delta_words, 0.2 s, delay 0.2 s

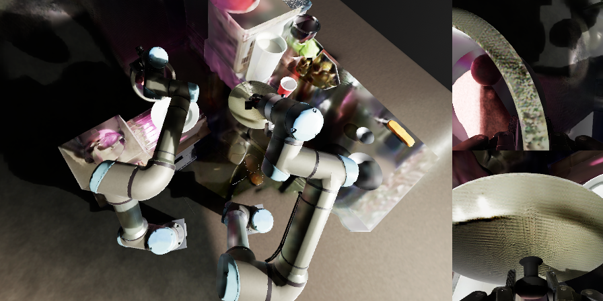R 161 542 399, -12 70 70, -98 0 -17, 35. L -356 748 737, -48 66 58, -42 -75 51, 28. Camera 1185, 8 94 34, 100 -9 0

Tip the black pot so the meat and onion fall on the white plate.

R right 0 tipaway 0 close 35 L right 10 down 4 away 6 tipaway 1 cw 1 tipleft 1 close 28
